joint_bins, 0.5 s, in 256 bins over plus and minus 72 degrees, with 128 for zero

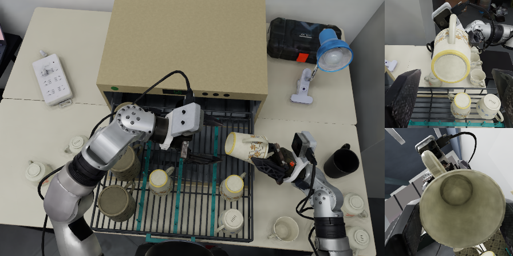R joints -45 -66 16 12 112 34 63, 307 -128 337, 17 84 51, 85 14 -52, 65. L joints -120 50 -63 25 -82 44 -56, 304 -53 376, -1 -94 -35, -100 0 1, 69. Camera 78 -20 958, 40 3 -92, 7 -100 0

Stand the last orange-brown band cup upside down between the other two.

130 132 122 128 125 132 126 152 128 128 128 128 128 128 128 216
